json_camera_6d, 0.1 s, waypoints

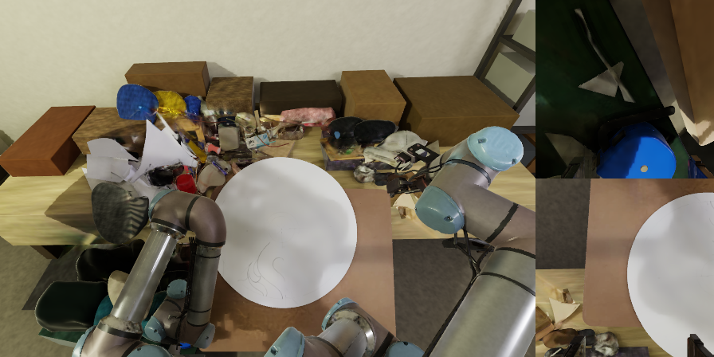R 382 40 747, 1 29 96, -100 -1 1, 88. L -341 668 1143, -5 87 49, 77 35 -54, 88. Camera 1304, -3 -70 -72
{"right": {"position": [0.382, 0.040, 0.747], "rotation": [-0.007, 0.957, -0.292, -1.000, -0.006, 0.007], "gripper": 0.088}, "left": {"position": [-0.341, 0.668, 1.143], "rotation": [0.638, -0.348, 0.686, 0.768, 0.349, -0.537], "gripper": 0.088}}

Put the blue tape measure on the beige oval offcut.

{"right": {"position": [0.382, 0.040, 0.747], "rotation": [-0.007, 0.957, -0.292, -1.000, -0.005, 0.007], "gripper": 0.088}, "left": {"position": [-0.340, 0.675, 1.148], "rotation": [0.638, -0.351, 0.686, 0.769, 0.345, -0.538], "gripper": 0.088}}
